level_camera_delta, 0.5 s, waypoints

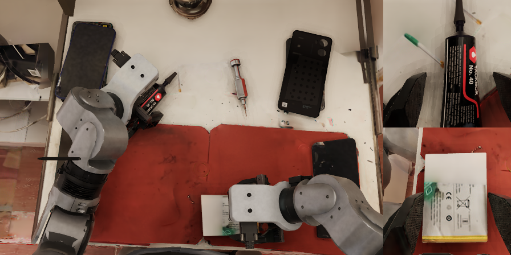R 66 643 58, -64 77 -3, -2 2 100, 62. L -77 658 251, 38 83 40, 73 -1 -69, 65. Camera 676, 0 95 30, 100 0 0

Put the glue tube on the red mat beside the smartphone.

R500500500500500500490 L503505502501501499501
